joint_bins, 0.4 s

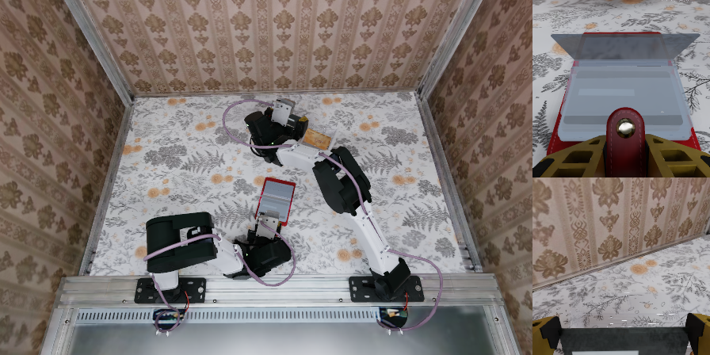R joints 40 139 104 2 68 29, 534 -57 125, 84 -51 -20, -51 -86 3, 84. L joints -78 106 30 29 -56 -40, 199 18 18, 89 -20 -42, -24 -97 -3, 21. Camera -166 -1 954, 49 3 -87, 0 -100 -3

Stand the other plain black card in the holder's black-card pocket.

129 132 123 135 129 129 212 128 128 128 128 128 128 0
